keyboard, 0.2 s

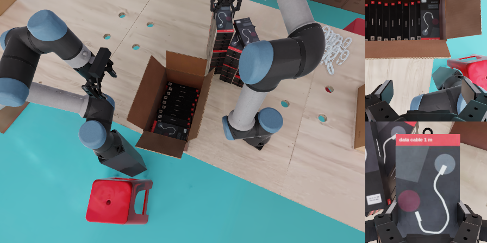R 186 771 807, 1 97 -24, -100 0 -4, 66. L -272 686 391, 25 97 -6, -27 1 -96, 85. Camera 1122, -1 94 35, 100 1 0

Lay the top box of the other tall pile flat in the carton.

R> r6 x11
